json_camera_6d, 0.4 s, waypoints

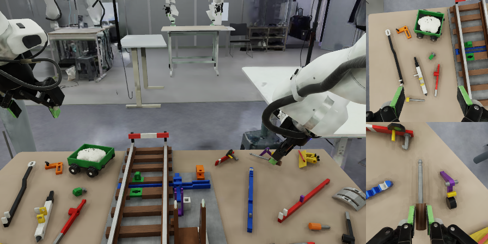R 315 128 921, -32 68 66, 66 -33 67, 17. L -331 -15 616, 2 61 79, 100 0 -2, 82. Camera 557, -1 -90 -43
{"right": {"position": [0.315, 0.128, 0.921], "rotation": [-0.677, -0.649, 0.347, 0.663, -0.332, 0.671], "gripper": 0.017}, "left": {"position": [-0.331, -0.015, 0.616], "rotation": [0.014, -0.792, 0.611, 1.000, 0.002, -0.022], "gripper": 0.082}}

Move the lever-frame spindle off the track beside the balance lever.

{"right": {"position": [0.319, 0.126, 0.932], "rotation": [-0.657, -0.662, 0.360, 0.682, -0.320, 0.658], "gripper": 0.000}, "left": {"position": [-0.331, -0.015, 0.616], "rotation": [0.014, -0.791, 0.612, 1.000, 0.002, -0.021], "gripper": 0.082}}
